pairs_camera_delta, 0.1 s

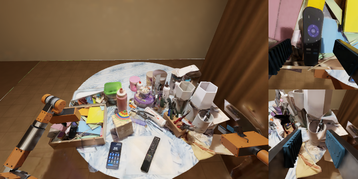R 464 198 653, -8 -25 96, 99 -8 6, 37. L -398 216 809, -2 60 80, 99 -9 9, 68. Base. Camera 852, -1 -73 -68

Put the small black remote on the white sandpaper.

R: position x=+0 y=+0 z=+0 rotation rx=+0.0 ry=-0.1 rz=+0.0 grip=+1 | L: position x=+2 y=+8 z=+7 rotation rx=+0.1 ry=+1.4 rz=+1.2 grip=-7 | base forward=+0 left=+0 turn_left=+0.0
